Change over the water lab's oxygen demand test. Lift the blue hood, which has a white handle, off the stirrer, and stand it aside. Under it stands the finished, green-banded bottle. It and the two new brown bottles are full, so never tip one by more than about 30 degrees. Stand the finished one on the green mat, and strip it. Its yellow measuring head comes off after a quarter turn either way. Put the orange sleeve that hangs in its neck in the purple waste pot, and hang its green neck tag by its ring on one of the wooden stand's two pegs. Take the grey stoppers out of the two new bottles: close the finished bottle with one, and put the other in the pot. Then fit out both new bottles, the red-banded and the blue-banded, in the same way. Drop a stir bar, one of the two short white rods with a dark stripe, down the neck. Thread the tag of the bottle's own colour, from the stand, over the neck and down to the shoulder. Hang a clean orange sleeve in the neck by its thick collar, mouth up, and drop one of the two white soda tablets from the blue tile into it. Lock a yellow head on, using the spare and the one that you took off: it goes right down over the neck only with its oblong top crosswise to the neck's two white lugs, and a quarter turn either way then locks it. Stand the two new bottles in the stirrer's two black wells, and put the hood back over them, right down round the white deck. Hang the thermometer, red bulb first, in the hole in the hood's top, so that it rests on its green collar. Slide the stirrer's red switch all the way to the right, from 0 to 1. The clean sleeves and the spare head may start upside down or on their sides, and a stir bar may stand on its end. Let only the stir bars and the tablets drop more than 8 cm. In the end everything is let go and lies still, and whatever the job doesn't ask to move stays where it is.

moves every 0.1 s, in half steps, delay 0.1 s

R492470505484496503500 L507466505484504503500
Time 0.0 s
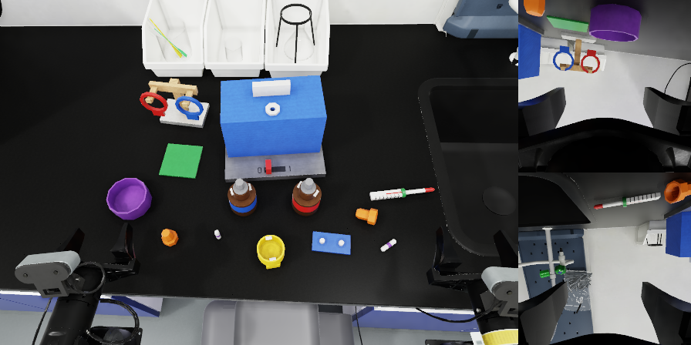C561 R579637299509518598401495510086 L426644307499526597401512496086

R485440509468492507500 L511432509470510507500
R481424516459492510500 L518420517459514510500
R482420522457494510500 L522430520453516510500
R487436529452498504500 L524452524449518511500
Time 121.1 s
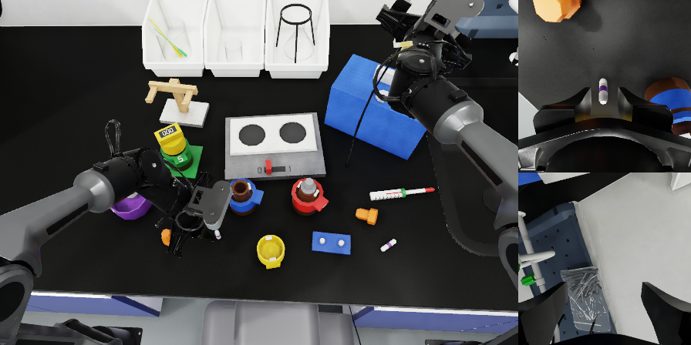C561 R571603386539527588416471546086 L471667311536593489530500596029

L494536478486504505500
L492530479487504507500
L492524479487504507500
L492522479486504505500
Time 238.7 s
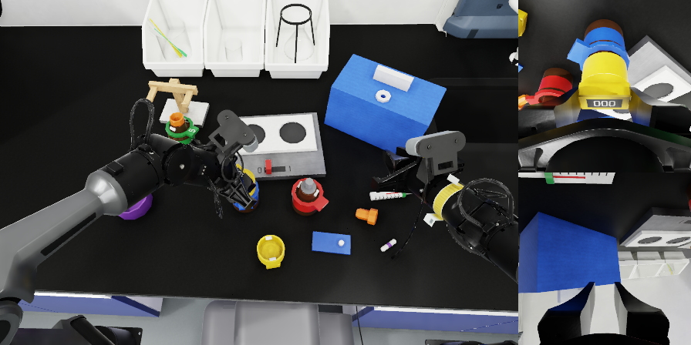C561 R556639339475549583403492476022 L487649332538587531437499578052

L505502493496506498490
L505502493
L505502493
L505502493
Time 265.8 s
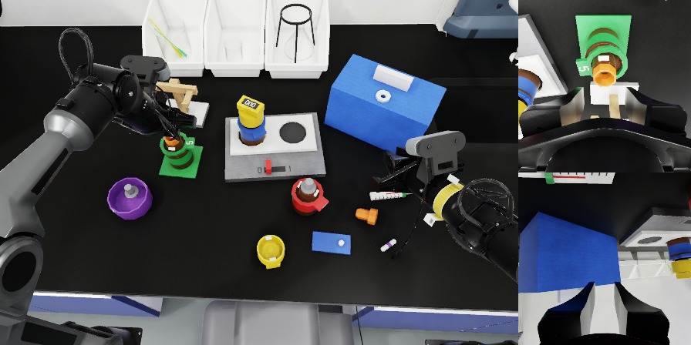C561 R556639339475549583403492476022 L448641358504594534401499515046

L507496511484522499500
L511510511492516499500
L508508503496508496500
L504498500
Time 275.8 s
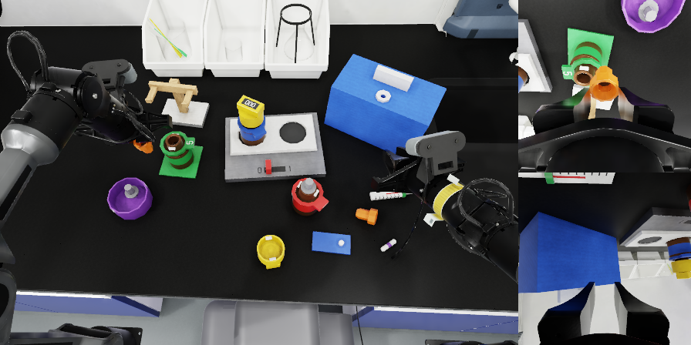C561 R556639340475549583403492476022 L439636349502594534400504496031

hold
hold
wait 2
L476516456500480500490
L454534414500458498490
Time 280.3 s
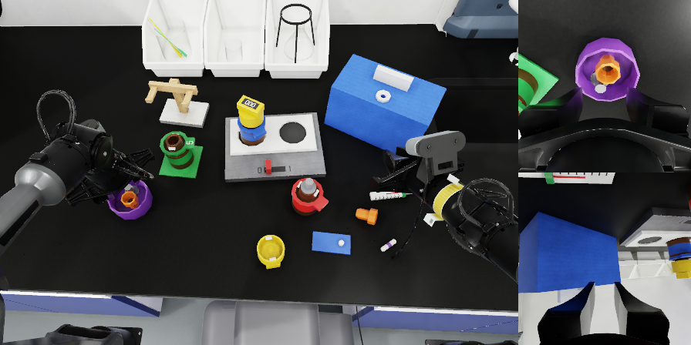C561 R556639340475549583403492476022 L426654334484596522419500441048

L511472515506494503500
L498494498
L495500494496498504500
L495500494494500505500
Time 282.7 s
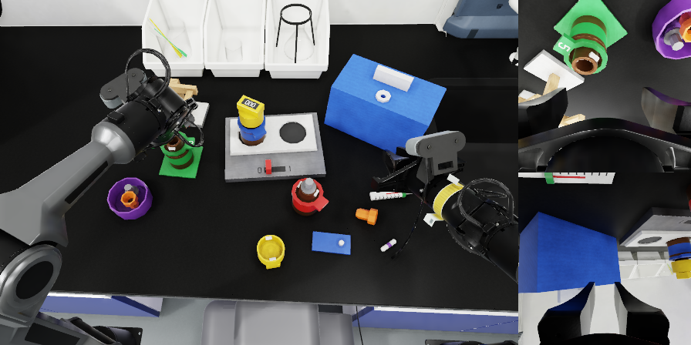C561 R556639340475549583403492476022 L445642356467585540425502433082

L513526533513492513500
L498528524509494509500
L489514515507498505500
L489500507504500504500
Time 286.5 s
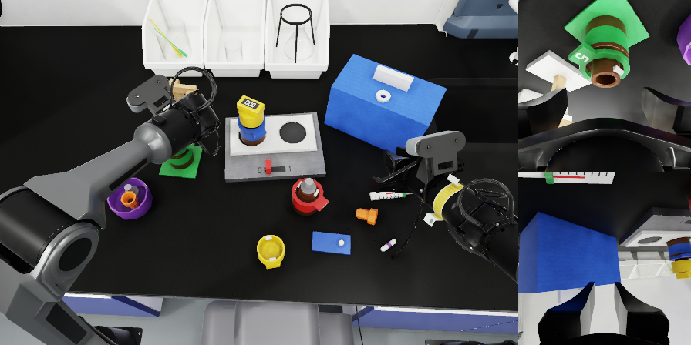C561 R556639340475549583403492476022 L448650361459580544428501431082

L501536508498500500500
L501530506
L501528506
L501526506
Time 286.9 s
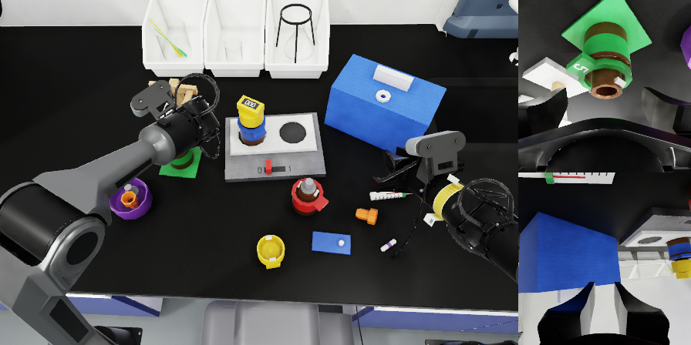C561 R556639340475549583403492476022 L447654362458580544428500431082

L501528506
L500524504
L499522506
L495522509502500498500
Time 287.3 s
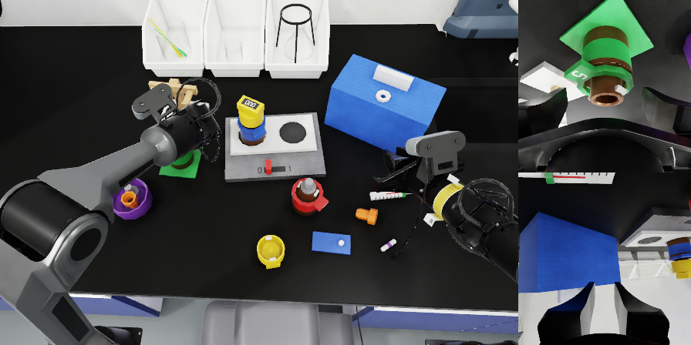C561 R556639340475549583403492476022 L447656362458580544428500431082

L495520509
L499516506
L502512504
L504510502
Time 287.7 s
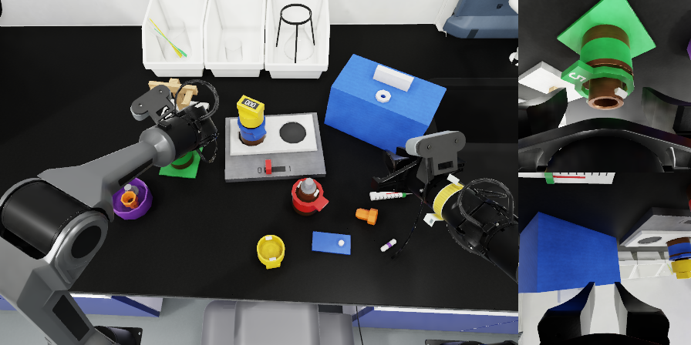C561 R556639340475549583403492476022 L446657363459579544427501431082

L504510502
L504510502
L502508502
L502506502
L502506502
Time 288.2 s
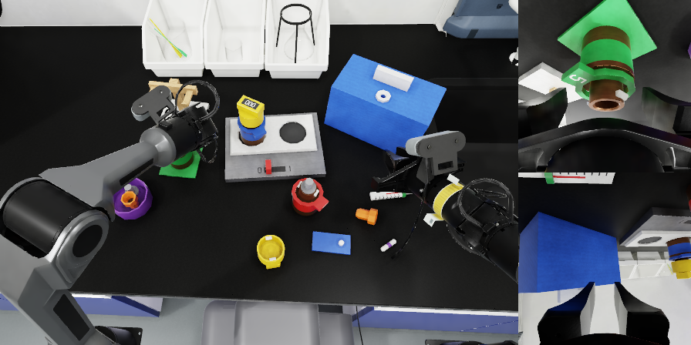C561 R556639340475549583403492476022 L446658363459580544427501431082

L502506500
L502506500
L502506500
L502506500
L502504500
L502504500
hold
hold
L502504500
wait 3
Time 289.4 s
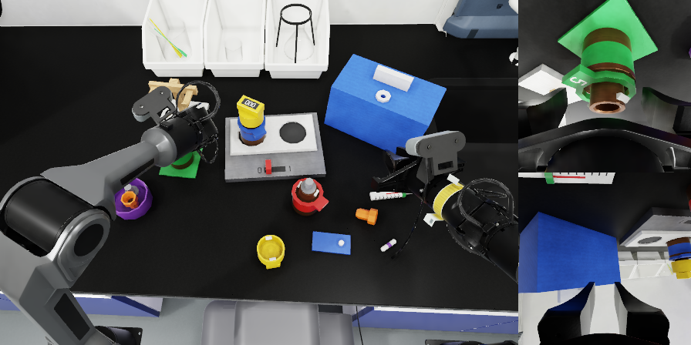C561 R556639340475549583403492476022 L446659363459580544428501431082

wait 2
L500500500500498500460
L500500500500498500460
L500500500500500500460
L498498500500500500460
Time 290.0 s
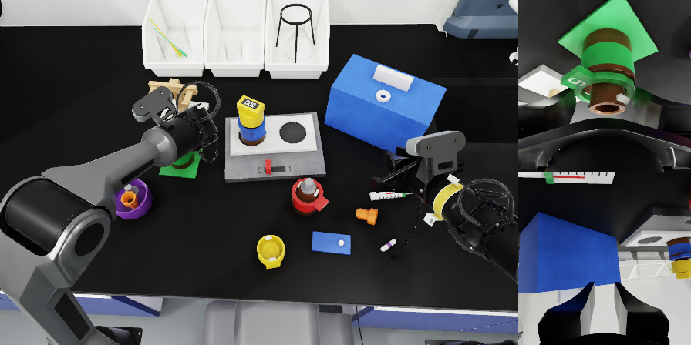C561 R556639340475549583403492476022 L446659363459580544428501431063

L498498500500500500460
L500500500500500500460
L501488490500498498490
L502478480
L505464486
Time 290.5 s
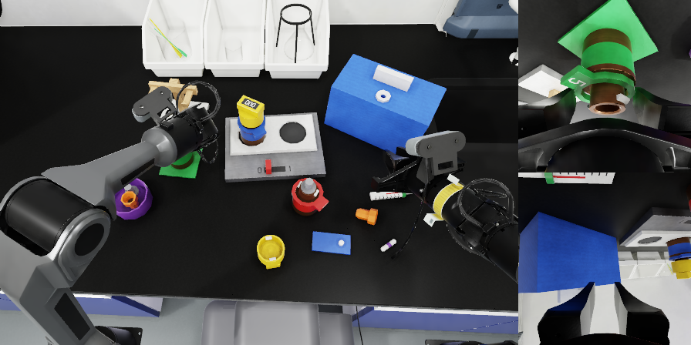C561 R556639340475549583403492476022 L446659363459580544428501431063

L505454491502498498490
L504452496500500500490
L502452498500504502490
L502464496
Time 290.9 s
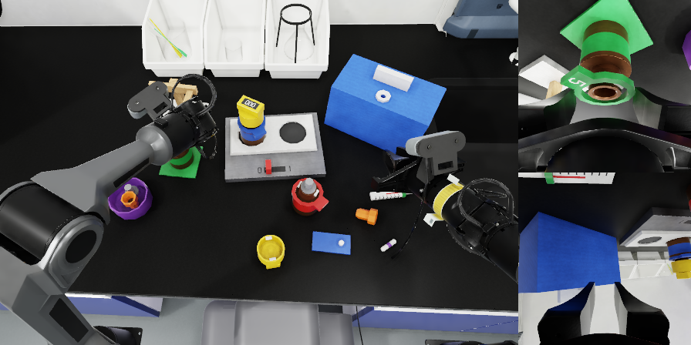C561 R556639340475549583403492476022 L446654362459580544429502429063

L502476496
L504486498
L504488498
L504488498
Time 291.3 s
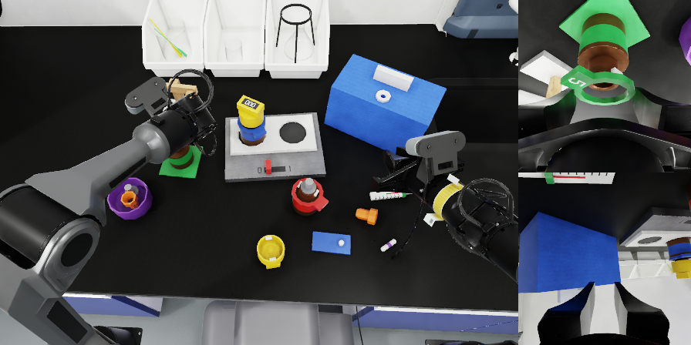C561 R556639340475549583403492476022 L446651362459580544428501430063

L504488498
L504488498
L504488498
L504490500
L502494500
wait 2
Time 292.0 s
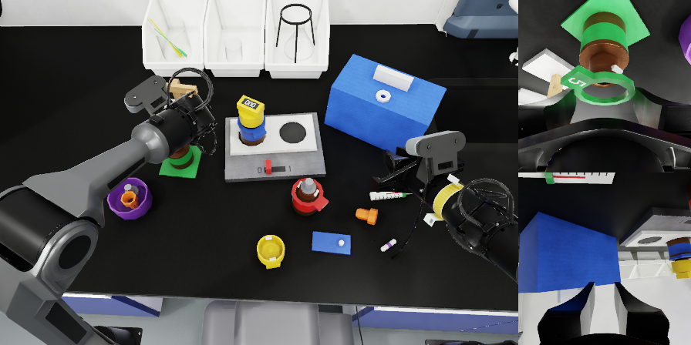C561 R556639340475549583403492476022 L446650362459580544428501431063

hold
L493480487501494492490
L483462471501490484490
L477446446507478461490
L473442428513470443490
L476452416516460430490
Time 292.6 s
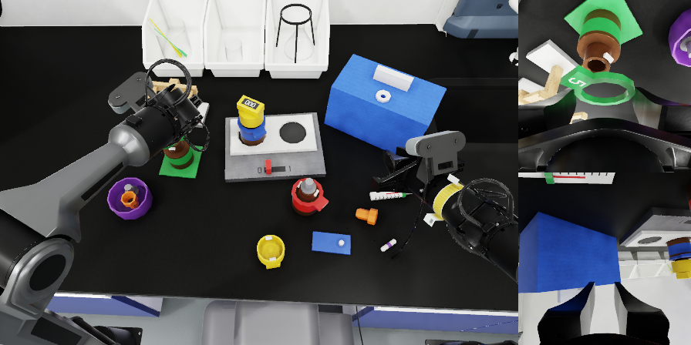C561 R556639340475549583403492476022 L444642356466583544433512426063

L487464417517456422490
L499478426517456420490
L506488435517454418490
L516494454517452416490
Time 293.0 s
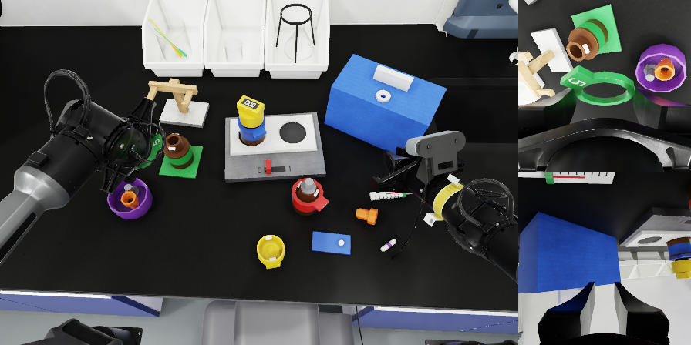C561 R556639340475549583403492476022 L439634340489588546464540416063

L521496470517450416490
L525496492514446414490
L525496508514444414490
L525500534510440413490
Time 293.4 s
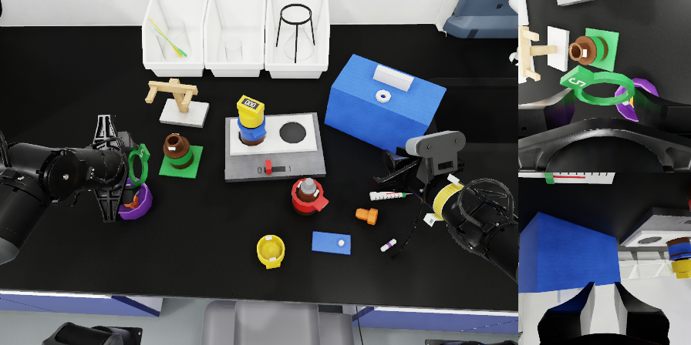C561 R556639340475549583403492476022 L439632331511585552507552415063

L523504552506438413490
L517504575504438413490
L512502589502436413490
L502506608500436414490
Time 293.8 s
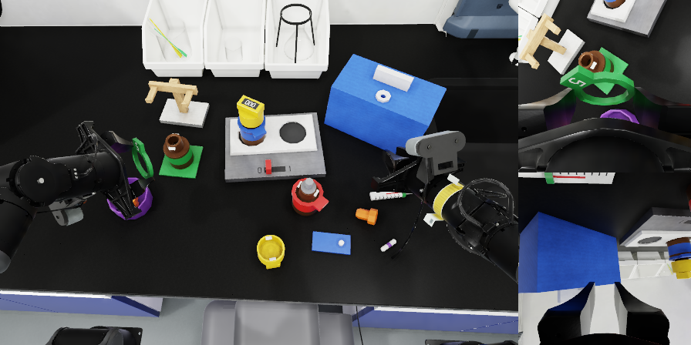C561 R556639340475549583403492476022 L442632335528576559551540424063

L493506623500434414490
L482522634496432416490
L472534639493430416490
L462546632490432429490
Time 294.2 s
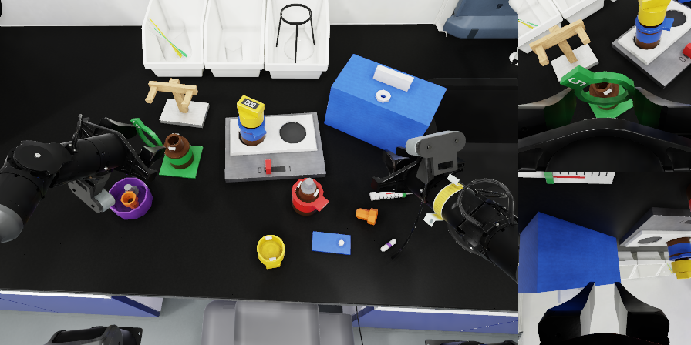C561 R556639340475549583403492476022 L442636350538565566581511443063

L453552623488436439490
L455550602490446453490
L460546588491456463490
L472538571491466471490
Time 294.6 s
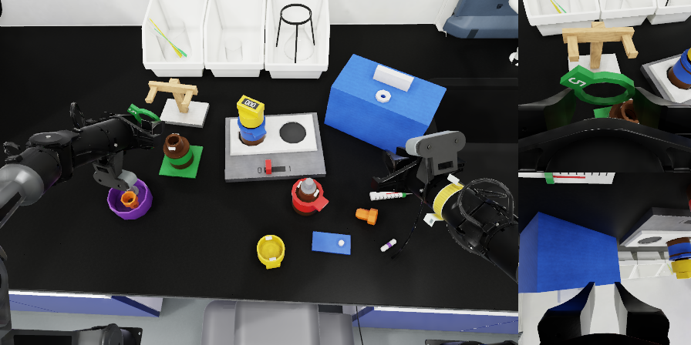C561 R556639340475549583403492476022 L436645366534560573593486467063

L479530560494472476490
L487520551496478482490
L490512547499482484490
L495504535499486486490
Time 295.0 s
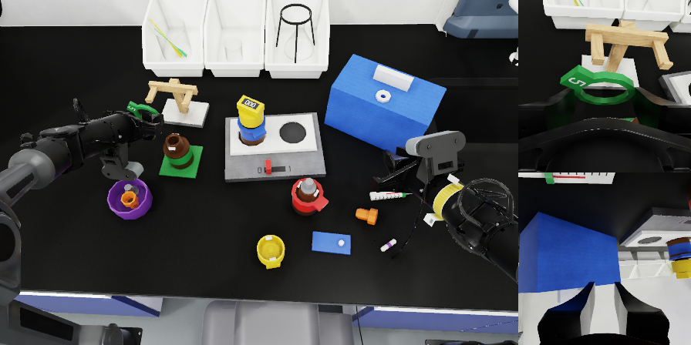C561 R556639340475549583403492476022 L433651373530561574595481477063

L498498522499488486490
L499494514501488486490
L499494512501488486490
L499496512501488486490
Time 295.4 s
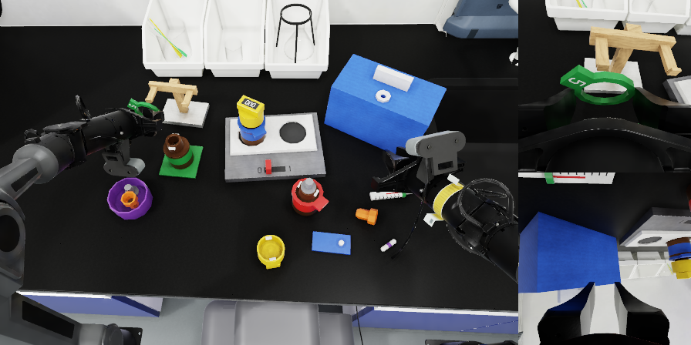C561 R556639340475549583403492476022 L433651376530561574595481477063

L499496512499488486490
L499496510499488486490
L499496510499488484490
L499496510499490486490
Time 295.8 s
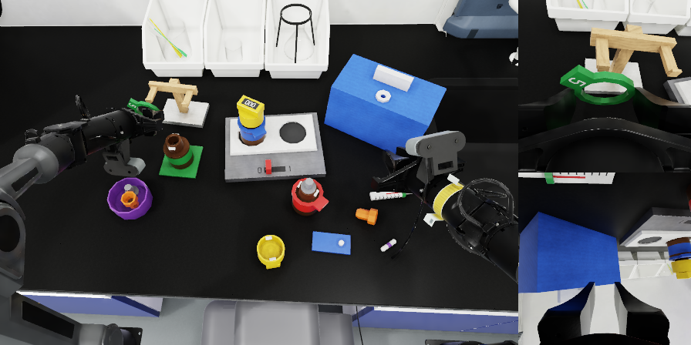C561 R556639340475549583403492476022 L433651376529560574596481478063

L499496510499490486490
L499496510499490486490
L499496512499490484490
L499494512501488484490
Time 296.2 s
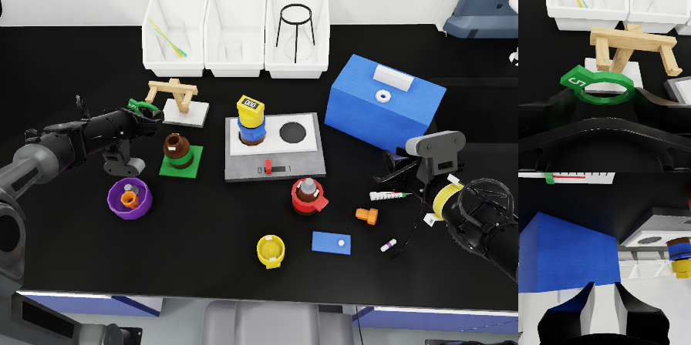C561 R556639340475549583403492476022 L433651376529561574596481478063

L499494512501488484490
L499494510501490486490
L501496510499490486490
L501496510499490486490
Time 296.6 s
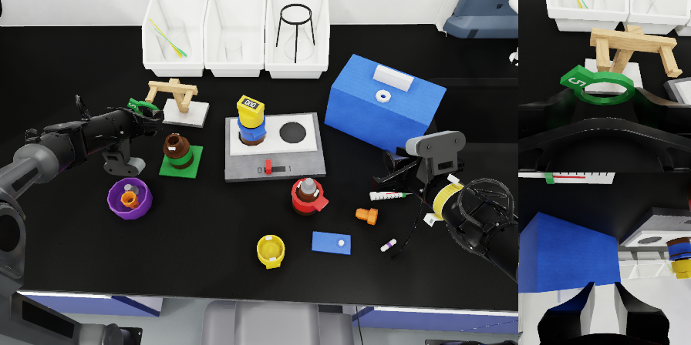C561 R556639340475549583403492476022 L433651376529560574596481478063

L499496510499490486490
L504490520498490482490
L507486530498490478490
L510486539498488474490
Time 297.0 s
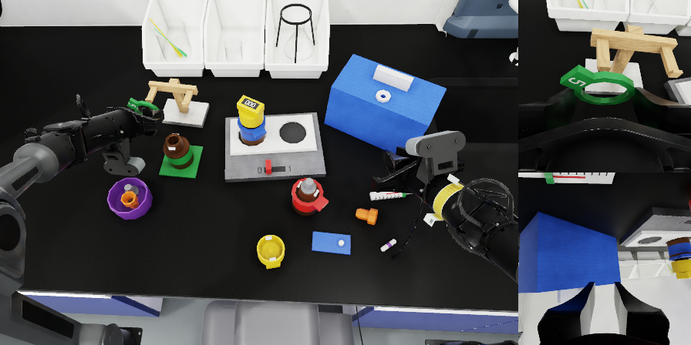C561 R556639340475549583403492476022 L433651377529561574596480478063

L512488543498488472490
L512488543498486474490
L512488541498488476490
L509488533498488478490
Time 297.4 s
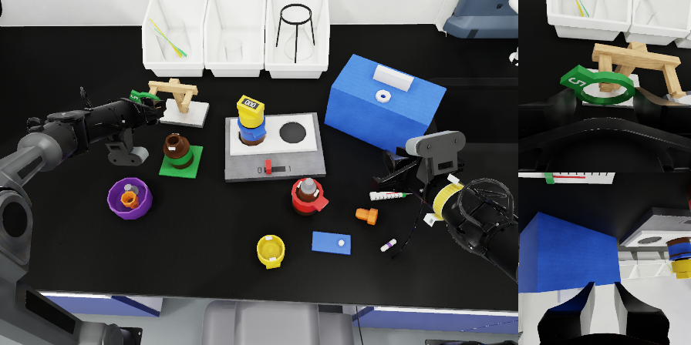C561 R556639340475549583403492476022 L434650382531560574595475481063

L506496522499490484490
L503502512499492486490
L501506508499492490490
L499508508499492492490
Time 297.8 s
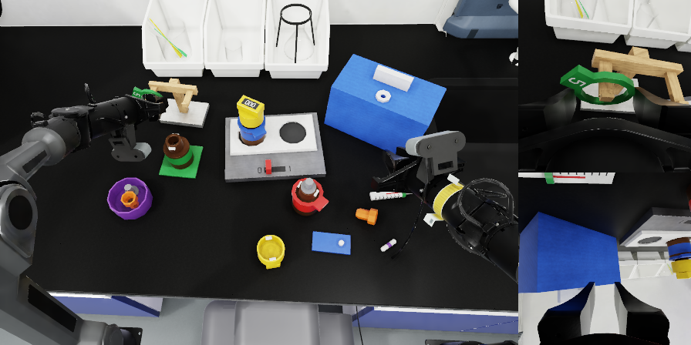C561 R556639340475549583403492476022 L434651384532560574595473481063

L497510506499492490490
L497512506499492490490
L497508506499490488490
L497502506501488488490
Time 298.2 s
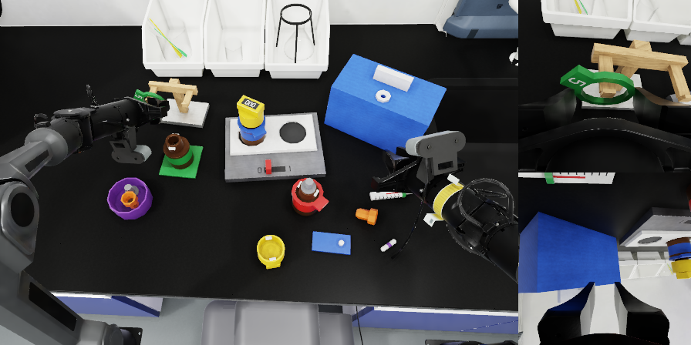C561 R556639340475549583403492476022 L434653384532561573595476479063

L495498507501488486490
L495498507499488486490
L497498506499488486490
L497496506499488486490
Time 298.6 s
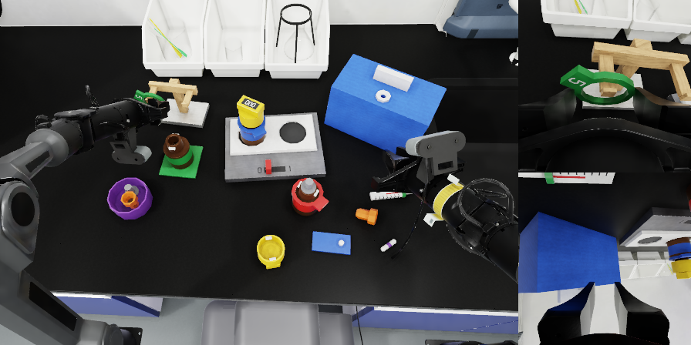C561 R556639340475549583403492476022 L434654384532560573595477478063

L497498506499488486490
L497498506499488486490
L497498506499488486490
L497498506499488486490
L497498506499488486490
L497498506499490488490
L497496506499492490490
L498496504499494494490
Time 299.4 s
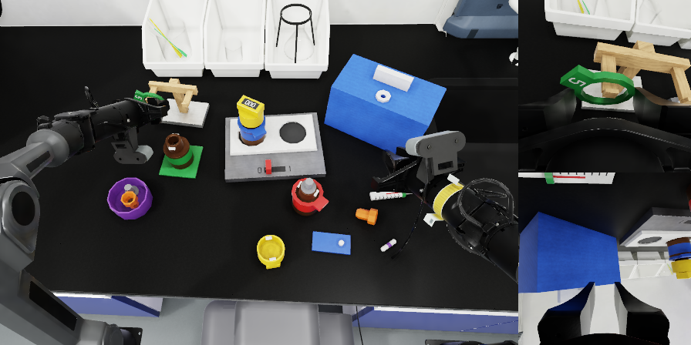C561 R556639340475549583403492476022 L434654384531560574595473481063

L498496502499496494490
L498496502499496494490
L498496502499496494490
L498496502499496494490
L498496502
L500496502
L500496502
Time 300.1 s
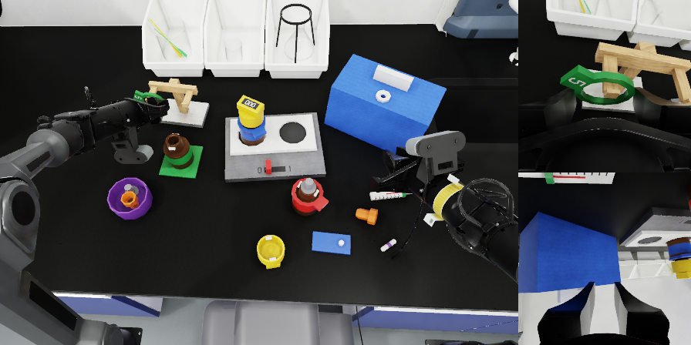C561 R556639340475549583403492476022 L434654384531560574595472482063

L500496502
L498496502
L498496502500498498523
L500496502500498498524
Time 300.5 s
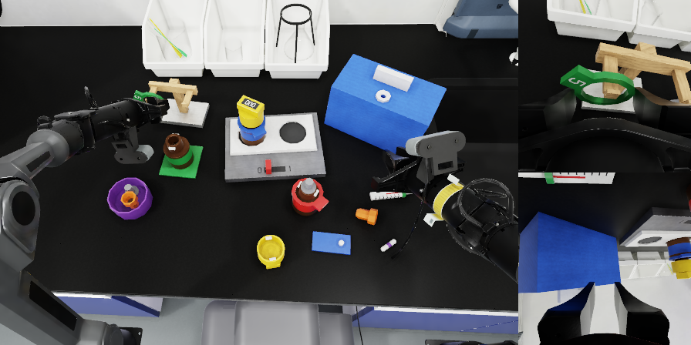C561 R556639340475549583403492476022 L434654384531560574594472483064

L500496502500498498520
L498496502
L500496502
L500496502
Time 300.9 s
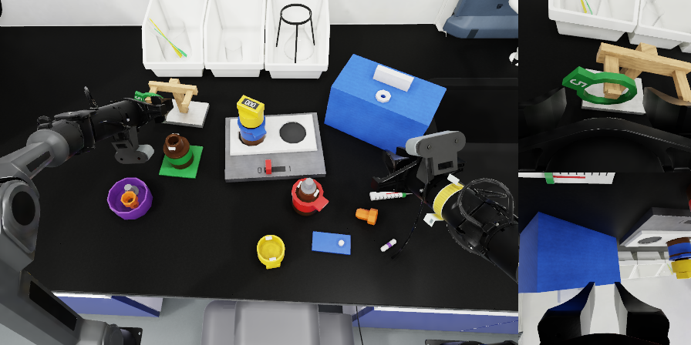C561 R556639340475549583403492476022 L434654384531560574594471484085

L500496502
L495478494502502500500
L493460489
L488444479
L486434473506504499500
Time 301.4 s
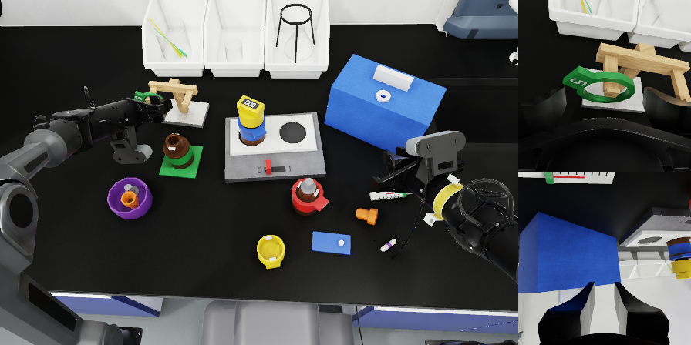C561 R556639340475549583403492476022 L433652383531560574594471484085

L508426451509518507500
L534424431509532515500
L571434415508546521500
L596444409508554521500
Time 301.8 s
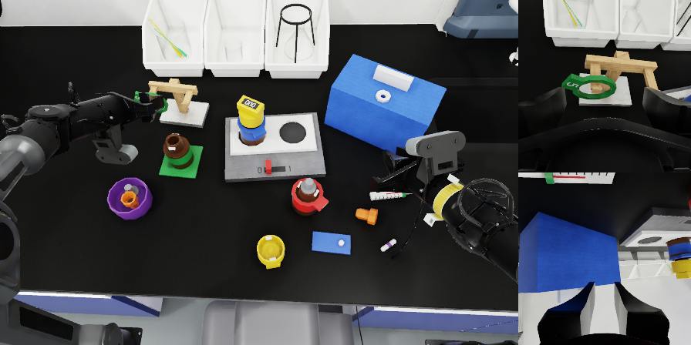C561 R556639340475549583403492476022 L435640376536558573593477472085

L619458413508558517500
L629468420505556514500
L638474431507556509500
L643478441507554505500
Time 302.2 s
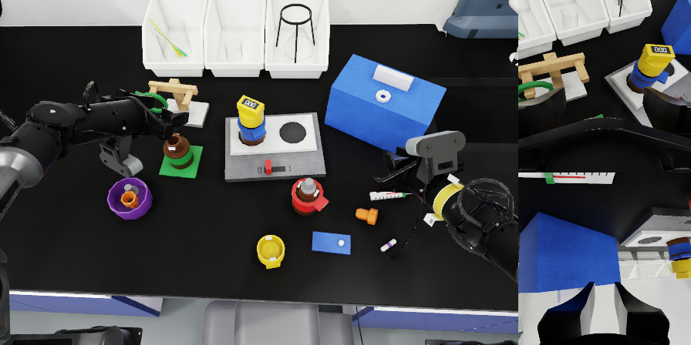C561 R556639340475549583403492476022 L454632362553559561581487442085

L646488445506556503500
L648496449504560502500
L649508442506564501500
L649518438506568501500
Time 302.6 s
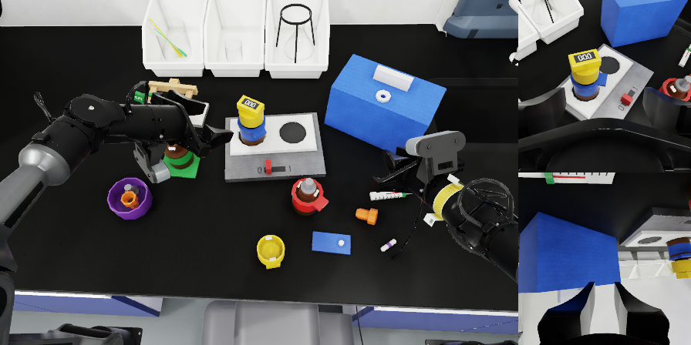C561 R556639340475549583403492476022 L479629351569560542557491418085

L637522436508566501500
L627522434508564499500
L605522440508556499500
L591522444506548497500
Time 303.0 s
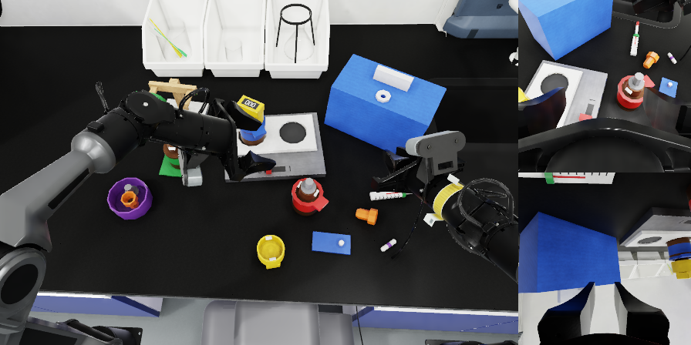C561 R556639340475549583403492476022 L500633340578561515522496403085

L572520453504538496500
L561520460504532496500
L548520476504522496500
L541520484504514496500
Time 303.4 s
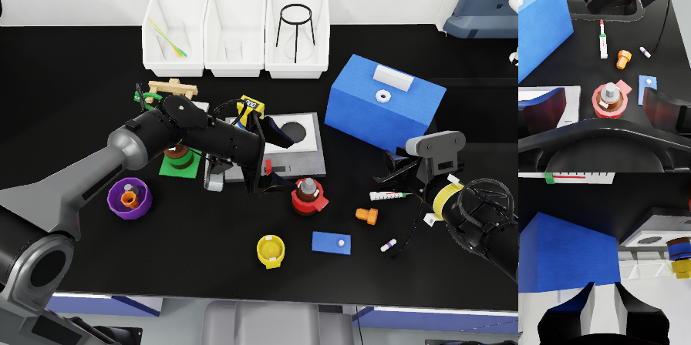C561 R556639340475549583403492476022 L511638332579562499500500400085

L528512494502506496500
L518502500
L512496505
L511496507
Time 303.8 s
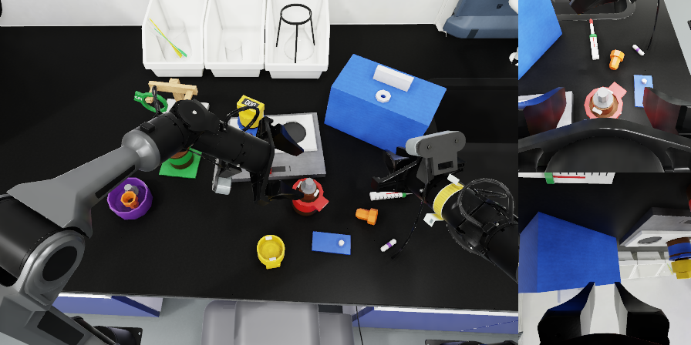C561 R556639340475549583403492476022 L514640330578562496494501400085

L510496505
L510496505
L510496505
L510496505
L510496505
L509496505
L506498503
L504498502
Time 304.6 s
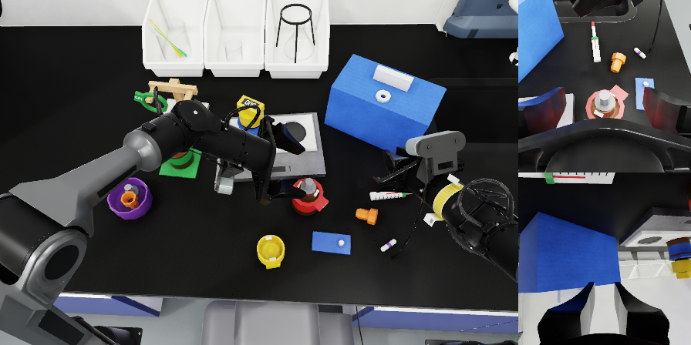C561 R556639340475549583403492476022 L515640330579561496495501400085

hold
hold
hold
L504512496498502500460
L505526491498502500460
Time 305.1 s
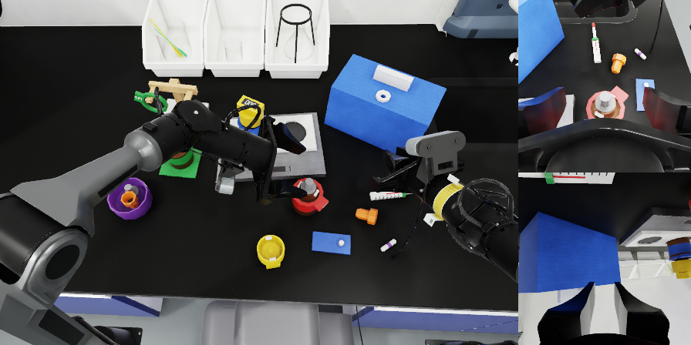C561 R556639340475549583403492476022 L515640330579561497495501400078

L509534491498502500465
L509536491498502500485
L505526493498502502495
L503522494
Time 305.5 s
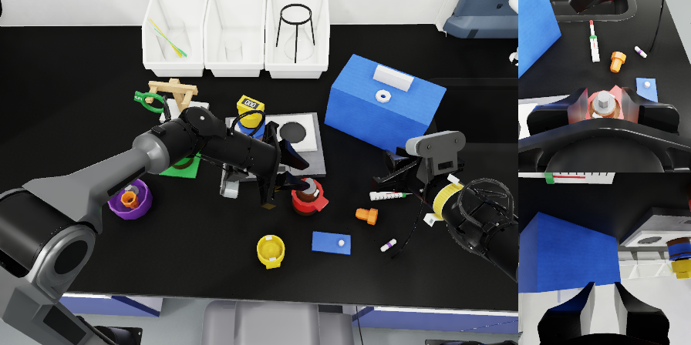C561 R556639340475549583403492476022 L517644330580560496494501400037

L503520494
L505522493
L506522495
L506520497498500500500
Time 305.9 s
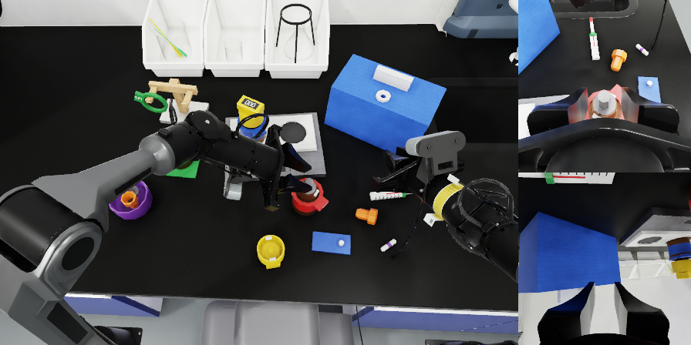C561 R556639340475549583403492476022 L518647330579561496494501400037

L506518499
L504514500500498500500
L502510498
L499506494
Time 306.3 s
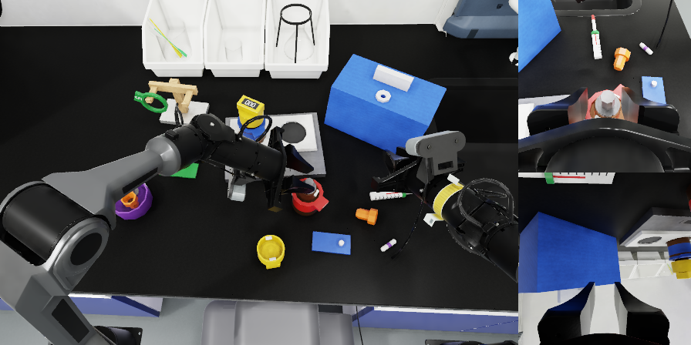C561 R556639340475549583403492476022 L519649331579561497495501400037

L497504492
L495504490
L495504492
L495504492
L495504492
L495504492
L495502492
L497502492
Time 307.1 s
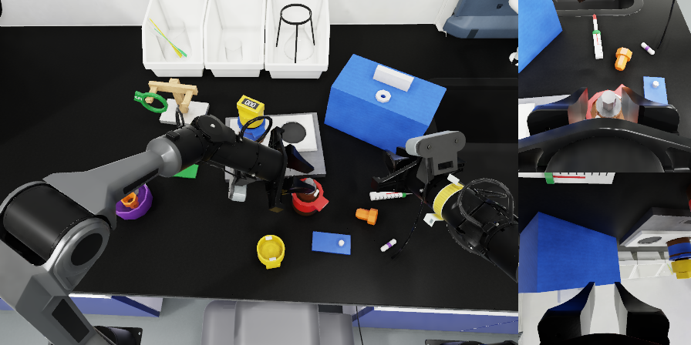C561 R556639340475549583403492476022 L520650331579561498496501400037

L497500494
L497500494
L497500494
L497500494
L498498496
L498498496
L500498496
L500498496
L498498496
L500498496
L500498496498502500463
L500498496498502500463
